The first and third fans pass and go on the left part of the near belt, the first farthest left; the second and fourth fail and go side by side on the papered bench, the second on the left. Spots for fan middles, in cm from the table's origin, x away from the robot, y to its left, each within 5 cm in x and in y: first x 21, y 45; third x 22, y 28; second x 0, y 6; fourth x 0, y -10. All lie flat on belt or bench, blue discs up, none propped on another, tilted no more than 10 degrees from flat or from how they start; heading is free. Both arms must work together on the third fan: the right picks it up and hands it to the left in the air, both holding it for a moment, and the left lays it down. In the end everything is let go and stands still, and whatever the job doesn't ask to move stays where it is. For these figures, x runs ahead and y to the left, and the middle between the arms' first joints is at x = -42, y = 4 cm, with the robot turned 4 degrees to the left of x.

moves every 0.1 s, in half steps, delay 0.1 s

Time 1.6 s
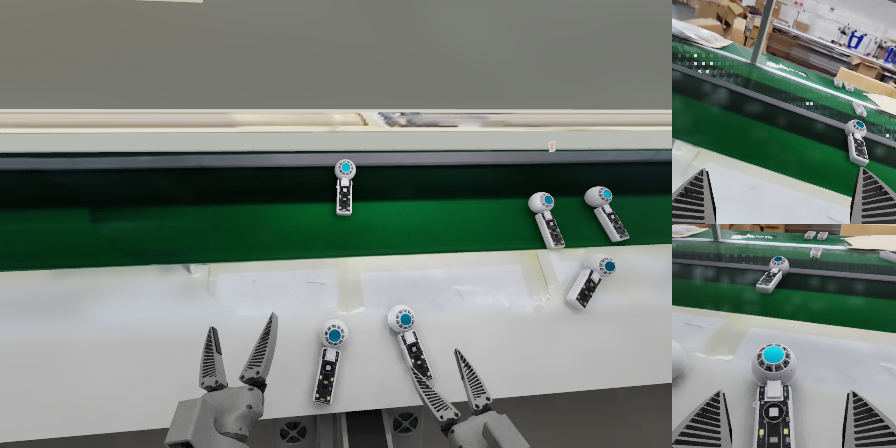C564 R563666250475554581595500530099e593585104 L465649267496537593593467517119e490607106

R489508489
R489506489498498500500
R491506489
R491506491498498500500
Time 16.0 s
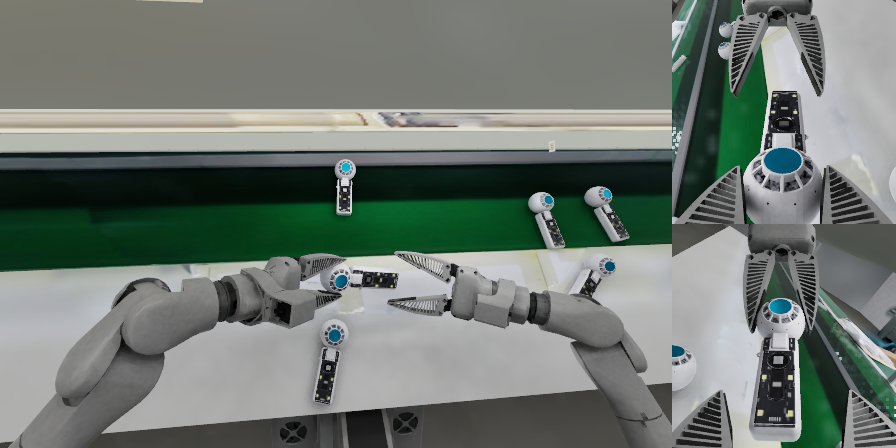C564 R542650290409532527507447585097e634636183 L510647290571563533492553415066e408596188

R560500478496512504500e528474442 L446520493496496498490
R565508486494526506500 L447530507492490494490
R563518484492530507500 L454526525489478489490
R567524488489532509500 L464526536487472487490
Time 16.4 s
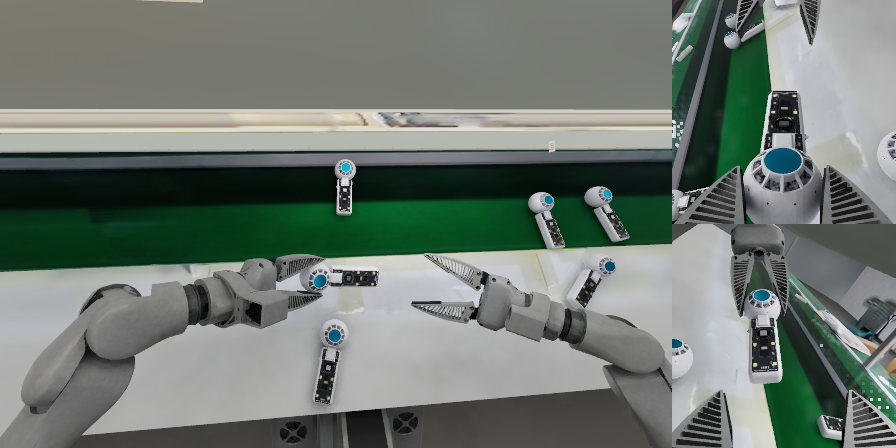C564 R557647289413528541522449583098e637632170 L499651291570562536501550413066e407595182

R545522491492520505500 L476518525491480491490
R545524491492522503500 L478518527493480492490
R564518502494530506500 L474520538491472487490
R546522495492522505500 L480516529493480490490
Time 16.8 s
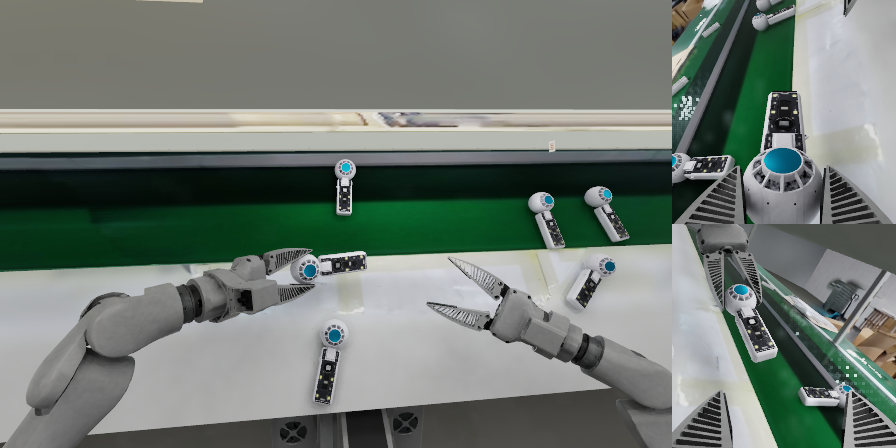C564 R568648289420525555540454579098e633631157 L494655298567560544519543412066e408599180

R548522495492522505500 L478518529491480491490
R566518502494530506500 L472522538489472487490
R548520497494522504500 L478512531493480492490
R550522495494522506500 L480516529493480492490
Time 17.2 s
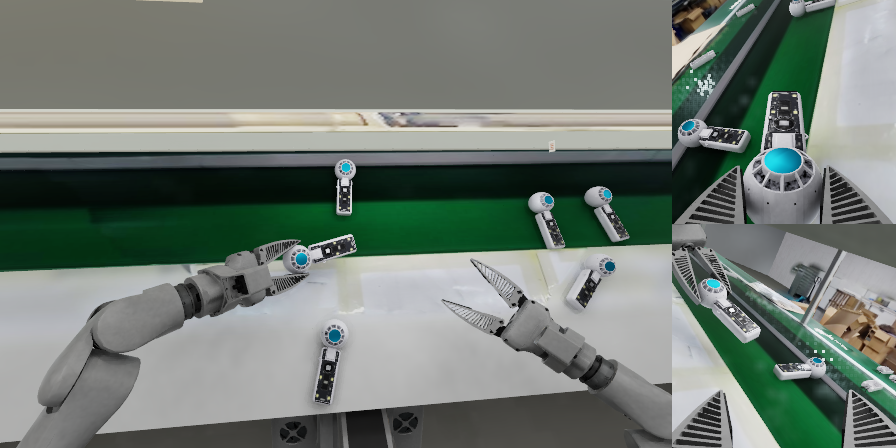C564 R577650290428523566553458573098e629630148 L490658303564559549533537413066e409602180

R568520502494530506500 L473518542491472487490
R550518497494522504500 L480514531493480490490
R548518495494522504500 L478512531493480492490
R568518500494530506500 L471518540489474487490
